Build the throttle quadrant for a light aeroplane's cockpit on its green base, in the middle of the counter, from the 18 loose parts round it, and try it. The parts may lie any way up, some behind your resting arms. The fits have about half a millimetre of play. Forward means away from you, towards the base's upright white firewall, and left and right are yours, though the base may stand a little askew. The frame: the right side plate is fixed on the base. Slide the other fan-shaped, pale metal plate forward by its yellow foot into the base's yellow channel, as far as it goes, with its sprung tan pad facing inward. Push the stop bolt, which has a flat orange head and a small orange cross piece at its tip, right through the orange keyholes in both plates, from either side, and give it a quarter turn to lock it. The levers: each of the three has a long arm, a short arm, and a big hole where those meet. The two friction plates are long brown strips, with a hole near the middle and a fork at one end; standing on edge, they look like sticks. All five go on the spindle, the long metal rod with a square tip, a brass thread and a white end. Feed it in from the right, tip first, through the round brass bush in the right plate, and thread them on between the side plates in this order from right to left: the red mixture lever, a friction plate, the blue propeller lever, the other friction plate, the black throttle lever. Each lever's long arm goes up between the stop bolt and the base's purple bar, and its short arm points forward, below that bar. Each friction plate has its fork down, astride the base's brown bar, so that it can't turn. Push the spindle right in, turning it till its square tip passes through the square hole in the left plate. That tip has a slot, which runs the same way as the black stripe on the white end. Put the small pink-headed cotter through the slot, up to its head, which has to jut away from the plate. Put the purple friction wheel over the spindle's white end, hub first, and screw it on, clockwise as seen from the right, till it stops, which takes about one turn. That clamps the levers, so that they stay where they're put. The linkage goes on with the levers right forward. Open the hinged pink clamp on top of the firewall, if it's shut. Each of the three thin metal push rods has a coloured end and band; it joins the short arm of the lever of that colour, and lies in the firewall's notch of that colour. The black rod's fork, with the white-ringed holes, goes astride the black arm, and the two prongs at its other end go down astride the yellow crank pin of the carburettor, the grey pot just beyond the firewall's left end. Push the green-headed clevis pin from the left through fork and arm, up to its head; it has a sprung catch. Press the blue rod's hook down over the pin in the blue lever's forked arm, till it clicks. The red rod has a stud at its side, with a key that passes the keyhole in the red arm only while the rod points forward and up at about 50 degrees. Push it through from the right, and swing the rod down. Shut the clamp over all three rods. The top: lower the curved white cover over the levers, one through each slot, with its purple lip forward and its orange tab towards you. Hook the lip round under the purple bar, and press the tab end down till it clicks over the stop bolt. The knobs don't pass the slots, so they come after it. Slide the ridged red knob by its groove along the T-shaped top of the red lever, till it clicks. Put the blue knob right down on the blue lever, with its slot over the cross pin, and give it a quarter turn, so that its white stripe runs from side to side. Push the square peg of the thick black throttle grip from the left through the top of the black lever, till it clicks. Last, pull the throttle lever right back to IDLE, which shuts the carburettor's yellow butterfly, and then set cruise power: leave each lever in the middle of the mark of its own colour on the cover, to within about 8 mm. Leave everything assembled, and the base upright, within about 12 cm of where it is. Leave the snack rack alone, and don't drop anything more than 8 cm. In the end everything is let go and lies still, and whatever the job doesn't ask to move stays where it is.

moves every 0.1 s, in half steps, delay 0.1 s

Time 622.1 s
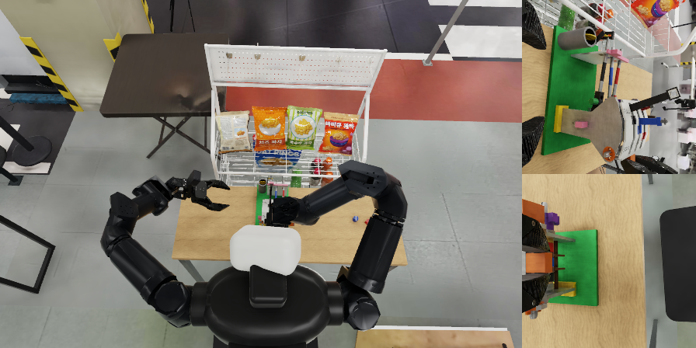C560 R513798367501598522400500504022e575676350 L467802402588547504505500400080e391720335

R500514500512500500490e496526513
R500508500
R500502500
hold
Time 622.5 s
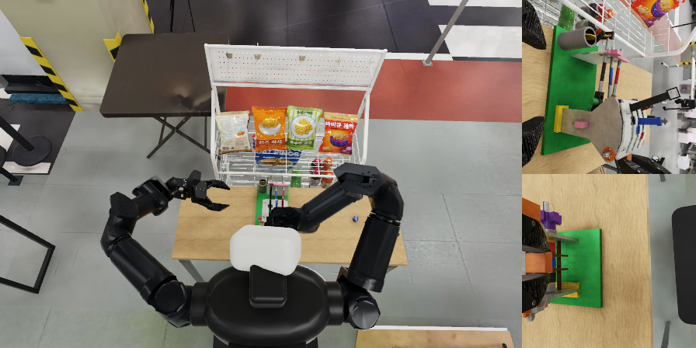C560 R513800367501596528400500505022e574679351 L467802402588547504505500400080e391720335

hold
R500502500500500500514
R500502500500500500510
R500502500500500500508
hold
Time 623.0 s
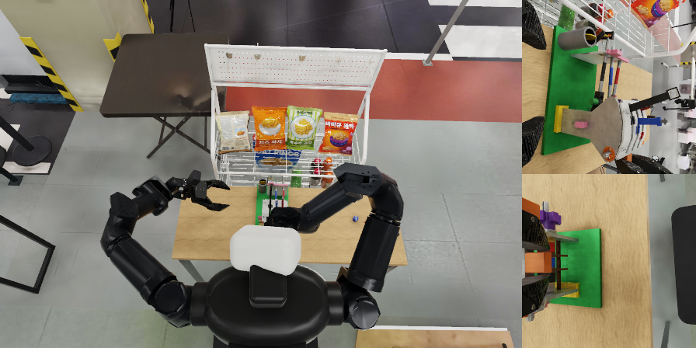C560 R513800367501596528400500505029e574678351 L467802402588547504505500400080e391720335

hold
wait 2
R501474504
R501446506
R518440511500504500500
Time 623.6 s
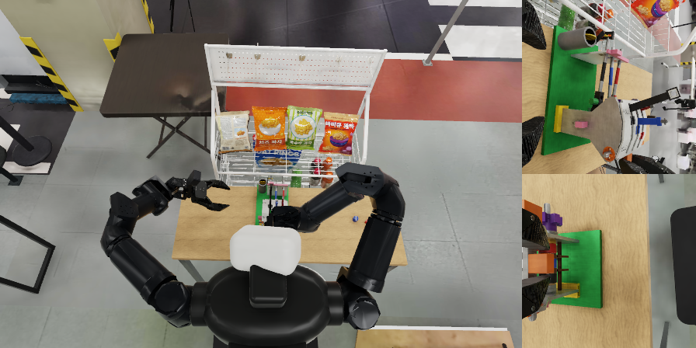C560 R513795368501596528400500505030e577676349 L467802402588547504505500400080e391720335

R539452511498506500500
R559476511498510502500
R571492511496512503500
R574500507494512501500
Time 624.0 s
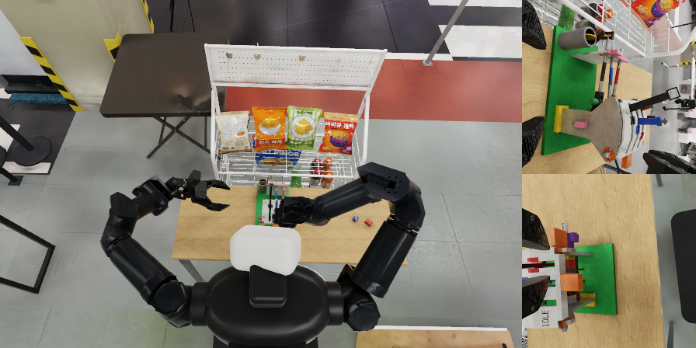C560 R522789370501596527401498510030e586672343 L467802402588547504505500400080e391720335

R544498508498508500500
R542498508498508500500
R559498511496510503500
R574498515496514503500
